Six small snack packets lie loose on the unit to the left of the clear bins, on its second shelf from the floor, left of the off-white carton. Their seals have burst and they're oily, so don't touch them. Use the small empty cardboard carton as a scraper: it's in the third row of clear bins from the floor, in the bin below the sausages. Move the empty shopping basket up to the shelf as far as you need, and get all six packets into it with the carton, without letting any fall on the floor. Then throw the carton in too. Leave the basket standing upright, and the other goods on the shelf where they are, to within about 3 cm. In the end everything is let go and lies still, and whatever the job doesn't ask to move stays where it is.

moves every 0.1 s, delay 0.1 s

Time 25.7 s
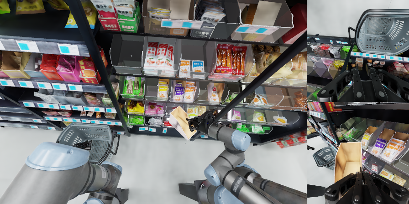C559 R554685327451565558577500564002 L391735301514579560401516502028

R452494521499492500498
R431495528499488501498
R409498534498485501498
R388505538498482501498
R369514538497479501498
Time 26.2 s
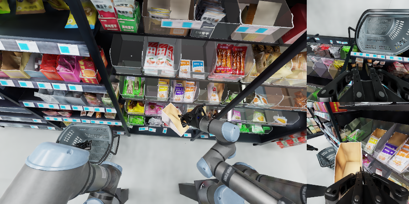C559 R536684334445565552569501572002 L391735301514579560401516502028

R394514529498483501498
R383525526498482501498
R371537521497480501498
R396533515498484501498
R380546510498482501498
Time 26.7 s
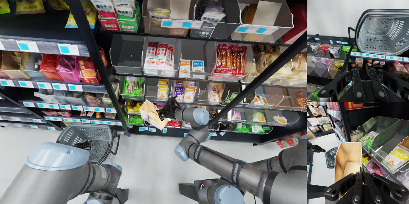C559 R500691343435566538554504584002 L391735301514579560401516502028

R369561503497480501498
R393552500498484500498
R382568491497481500498
R414553491498486500498
R402569482498484501498
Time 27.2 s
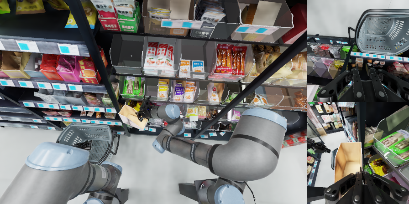C559 R466707343430567524538507592002 L391735301514579560401516502028

R394584473498482501498
R414571476498485501498
R409584467498484501498
R412592459497483501498
R431574465498487501498
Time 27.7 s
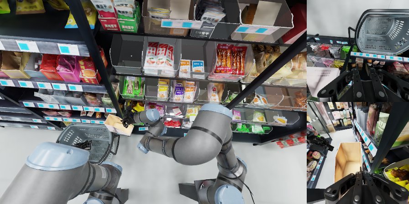C559 R439729335426566511523509597002 L391735301514579560401516502028

R433581459498486501498
R440581457498487500498
R445581455498487500498
R453573458498488500498
R466557466499491500498
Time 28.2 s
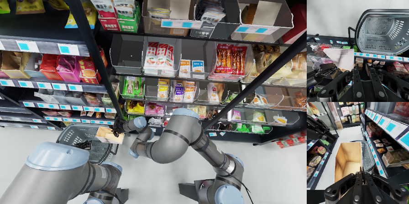C559 R420754323425566499509511599002 L391735301514579560401516502028

R478538477499494500498
R487522486500496500498
R493512492
R496506496
R498503498
